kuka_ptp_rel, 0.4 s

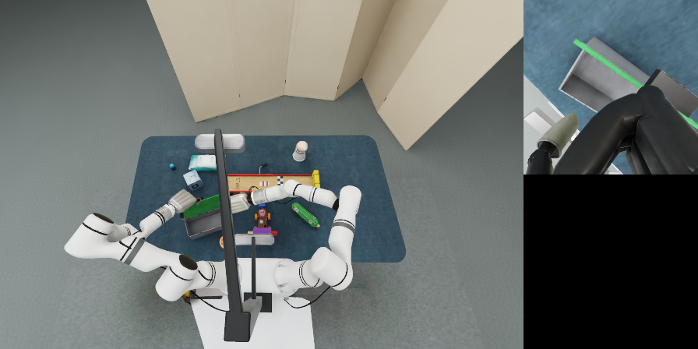R joints 60 -91 48 -86 -32 -28 -146, 334 116 209, 42 18 -89, -50 87 -6, 85, tips -23 79 136, -30 155 144, -32 80 87, -42 81 67, -56 83 55. L joints -43 -36 18 -114 96 52 7, 287 312 186, -18 -9 -98, 80 -59 -9, 68, tips -2 83 132, 11 146 146, 18 80 84, 35 78 77, 50 82 63. Camera -43 -29 1260, 43 1 -90, -2 -100 -2

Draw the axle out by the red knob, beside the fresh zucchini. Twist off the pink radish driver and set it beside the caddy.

R: PTP_REL {A1 -10.90, A2 6.16, A3 3.64, A4 2.26, A5 -3.95, A6 -26.76, A7 -14.90}
R: GRIP(65.0)
R: SET_thumb({thumb_x 0.9, thumb_y 4.6, thumb_z -3.4})
R: SET_index({index_x -1.8, index_y -9.1, index_z 1.1})
L: PTP_REL {A1 -12.29, A2 -7.39, A3 -7.85, A4 -11.42, A5 -28.54, A6 -8.38, A7 20.06}
L: GRIP(58.9)
L: SET_thumb({thumb_x -0.1, thumb_y 1.1, thumb_z -1.0})
L: SET_index({index_x 0.4, index_y -2.7, index_z 0.2})
